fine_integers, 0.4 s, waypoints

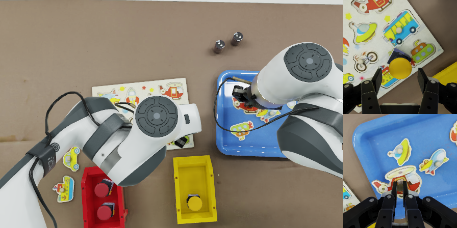R 561 -233 105, 0 0 -100, -31 -95 1, 12. L 483 11 86, 0 0 -100, -56 -83 0, 60. Camera 423 -11 867, 14 0 -99, 0 -100 1
56081,-23294,10525,30982,-4890,-62,1212,48279,1082,8647,-30020,9176,-45,5999

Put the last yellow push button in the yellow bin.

56080,-23269,10526,30989,-4899,-68,0,48361,895,6648,-30063,9217,-44,6003
